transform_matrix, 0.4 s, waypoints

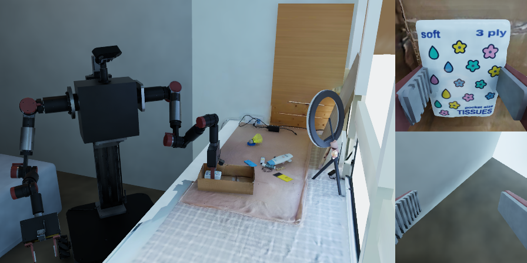R 607 -390 -91, 74 2 -68, 0 -100 -3, 70. L 482 419 40, 0 1 -100, 82 -58 0, 47. Base. Head 28 46. Camera 1876 -316 843, -85 40 -34, 42 91 0
right matrix: 0.675 0.002 0.737 0.607 -0.017 -1.000 0.019 -0.390 0.737 -0.025 -0.675 -0.091; gripper: 0.070
left matrix: 0.579 0.815 -0.002 0.482 0.815 -0.579 0.006 0.419 0.004 -0.005 -1.000 0.040; gripper: 0.047
base: 0.000 0.000 0.000
head: 0.488 0.801

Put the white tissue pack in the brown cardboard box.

right matrix: 0.676 0.003 0.737 0.606 -0.018 -1.000 0.020 -0.389 0.737 -0.027 -0.676 -0.091
left matrix: 0.582 0.813 -0.002 0.482 0.813 -0.582 0.001 0.419 0.000 -0.003 -1.000 0.026; gripper: 0.045
